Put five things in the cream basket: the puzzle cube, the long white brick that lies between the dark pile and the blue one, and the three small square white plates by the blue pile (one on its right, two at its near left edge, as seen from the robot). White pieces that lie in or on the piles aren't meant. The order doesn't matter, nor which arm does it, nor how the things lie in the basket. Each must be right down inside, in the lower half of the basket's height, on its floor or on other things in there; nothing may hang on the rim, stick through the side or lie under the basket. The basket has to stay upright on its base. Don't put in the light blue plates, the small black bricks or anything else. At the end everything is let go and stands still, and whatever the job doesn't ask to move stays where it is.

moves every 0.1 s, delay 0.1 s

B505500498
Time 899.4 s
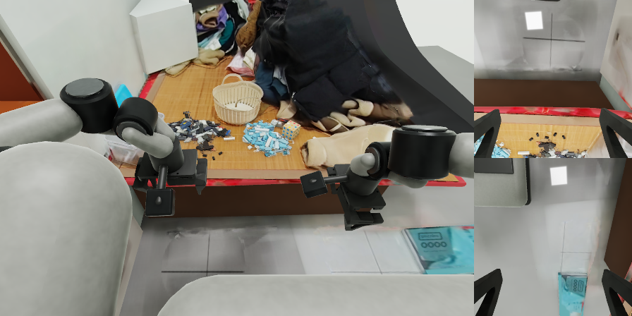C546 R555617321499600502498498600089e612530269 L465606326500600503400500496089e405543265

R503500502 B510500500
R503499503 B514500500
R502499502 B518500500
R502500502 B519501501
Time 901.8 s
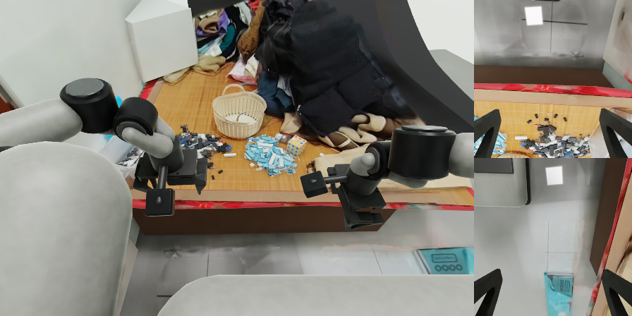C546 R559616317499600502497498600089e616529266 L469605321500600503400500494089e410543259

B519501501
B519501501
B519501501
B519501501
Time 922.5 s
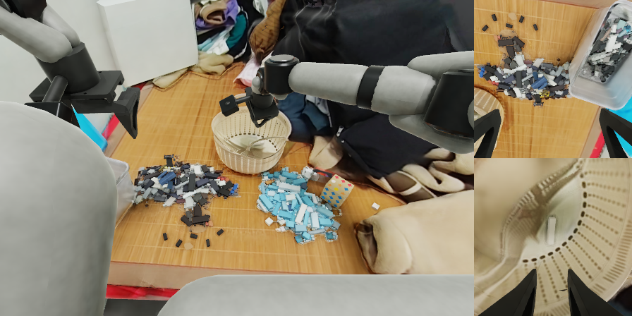C545 R516607394496596528474472592027e572538311 L446567330500600503400500495089e413512258

R508471455494489497500
R510480450494490497500
R510492446493491496500
R510499446493491496500
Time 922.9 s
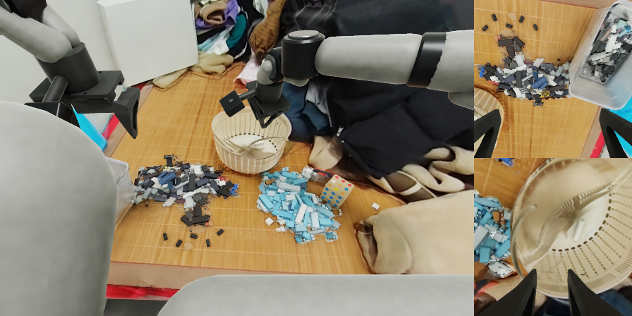C545 R517596375495598519458480589027e583527306 L446567330500600503400500495089e413512258

R508511447493491497500
R509518449494491497500
R507527452494491498500
R505531454494491498500
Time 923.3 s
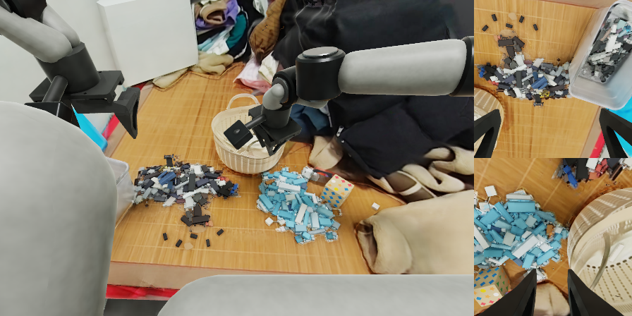C545 R519601353497600510446491583027e590523300 L446567330500600503400500495089e413512258

R505534458495491498500
R504538457494491498500
R503537469495493499500
R502536479497495499500
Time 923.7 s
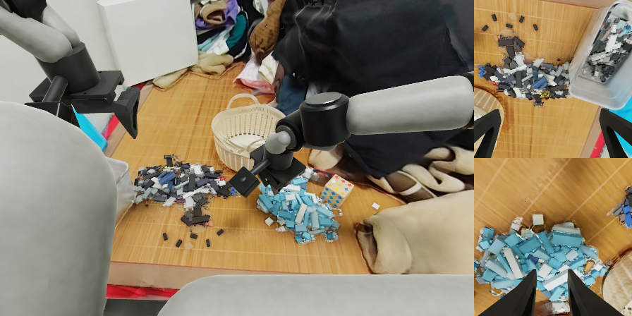C545 R521615335499600501436499577027e593526298 L446567330500600503400500495089e413512258

R501534490
R500533495
R500524500
R500516500e500514502
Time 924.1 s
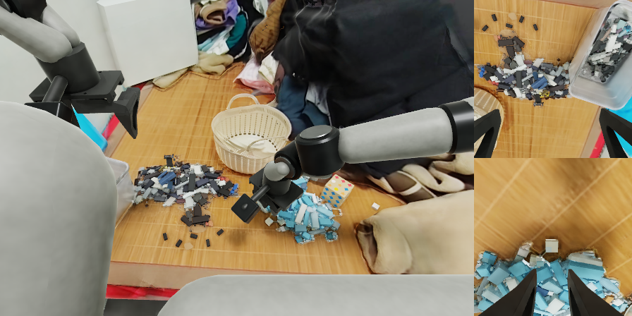C545 R521627330499600499433500574027e593533300 L446567330500600503400500495089e413512258

R500509502e500510501
R501508501
R502504502
R501502502
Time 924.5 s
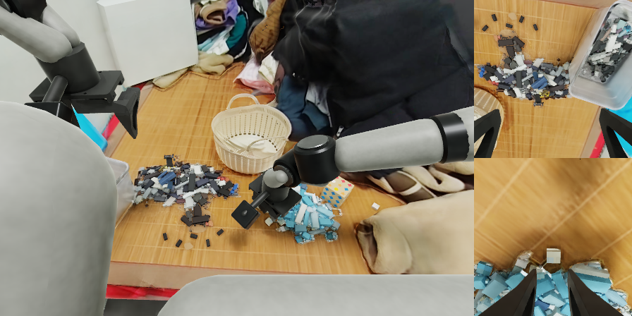C545 R521631330499600499433500574027e592536300 L446567330500600503400500495089e413512258

R501501502
R501502502
R501502502
R501502502
R501501501
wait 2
R501510501500501500500
R501520501
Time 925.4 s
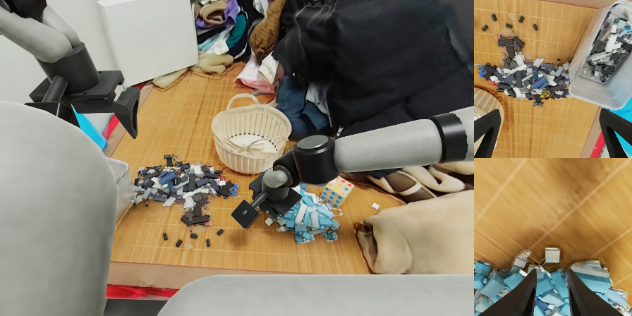C545 R521631330500600499433500574027e592537300 L446567330500600503400500495089e413512258

R500521500
R499517497
R498511499
R499508499
